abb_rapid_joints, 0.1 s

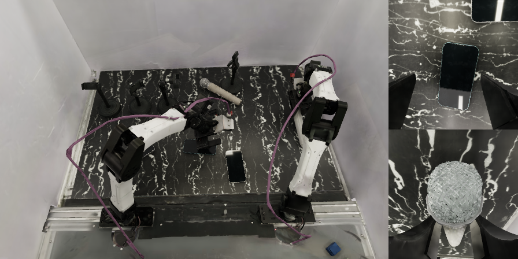R joints -17 136 120 -69 -3 -19, 433 -435 52, 9 3 -100, 6 -100 -2, 38. L joints -43 108 83 -37 19 43, 301 -20 96, 10 -54 -84, -99 -1 -11, 90. Camera -176 27 962, 51 1 -86, -2 -100 -2
T_ROB_R: MoveAbsJ [-16.7,136.5,119.9,-68.7,-3.2,-18.9], vmax, fine, tool0;
T_ROB_R: g_MoveTo 37.6;
T_ROB_L: MoveAbsJ [-43.1,108.4,82.6,-36.8,18.7,43.1], vmax, fine, tool0;
T_ROB_L: g_MoveTo 90.3;

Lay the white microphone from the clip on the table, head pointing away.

T_ROB_R: MoveAbsJ [-17.6,138.5,118.6,-67.2,-1.2,-17.4], vmax, fine, tool0;
T_ROB_R: g_MoveTo 0.0;
T_ROB_L: MoveAbsJ [-44.7,109.7,85.2,-46.9,17.1,45.5], vmax, fine, tool0;
T_ROB_L: g_MoveTo 90.5;
